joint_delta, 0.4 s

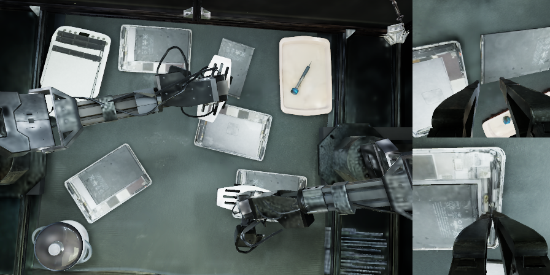R joints 16 10 34 0 43 -67, -88 -151 15, 0 2 -100, 10 100 2, 0. L joints 15 42 -29 13 64 -155, 184 -94 72, 25 -18 -95, 93 -25 28, 23. Camera 6 -12 840, 7 -6 -100, 0 -100 6

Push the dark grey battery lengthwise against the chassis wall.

R498497507500503503500 L500500500500500500499
